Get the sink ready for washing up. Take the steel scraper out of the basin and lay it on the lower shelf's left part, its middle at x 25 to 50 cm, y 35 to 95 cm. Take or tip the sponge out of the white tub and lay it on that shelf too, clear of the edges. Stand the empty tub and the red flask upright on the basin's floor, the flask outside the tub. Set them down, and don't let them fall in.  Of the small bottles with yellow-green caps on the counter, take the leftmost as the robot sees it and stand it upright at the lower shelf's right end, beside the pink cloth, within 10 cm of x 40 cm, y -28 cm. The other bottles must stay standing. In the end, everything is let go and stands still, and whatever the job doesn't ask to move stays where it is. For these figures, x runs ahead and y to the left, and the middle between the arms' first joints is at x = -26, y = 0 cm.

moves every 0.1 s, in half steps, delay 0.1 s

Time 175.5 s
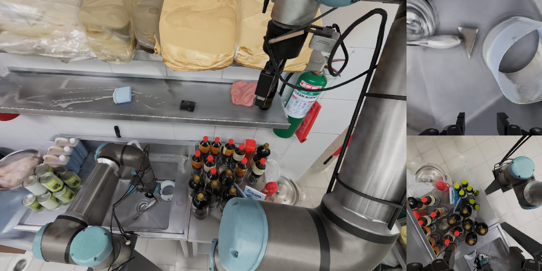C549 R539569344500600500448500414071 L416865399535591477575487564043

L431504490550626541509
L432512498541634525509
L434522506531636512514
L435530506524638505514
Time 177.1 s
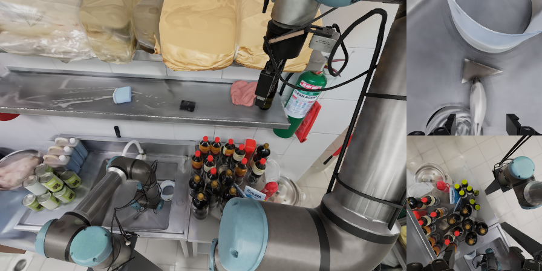C549 R539569344500600500448500414071 L396892400500600500572500430065

L498530494
L498516496
L498508496
L498504496
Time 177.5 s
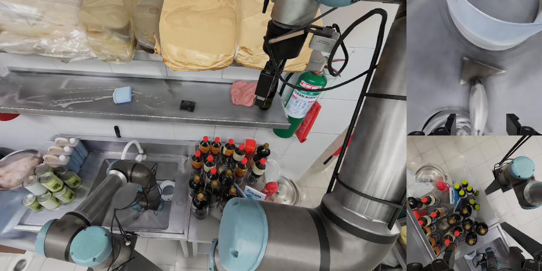C549 R539569344500600500448500414071 L396899400500600500571500430065

L498502496
hold
hold
hold
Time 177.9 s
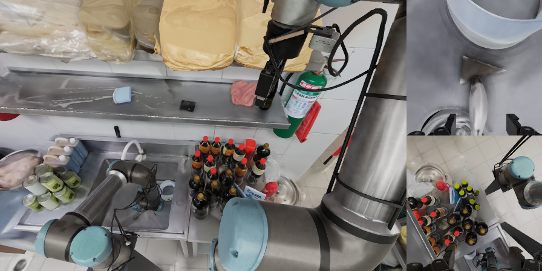C549 R539569344500600500448500414071 L396899400500600500571500430065

hold
L502516502
L502532506500496500500
L501544508
L502550506
L502550504
L502550504
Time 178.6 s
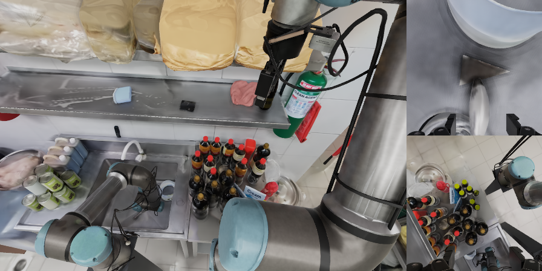C549 R539569344500600500448500414071 L396904400500600500572500431065

L502538502
L502526502
L500514502500500500460
L500506502500500500460
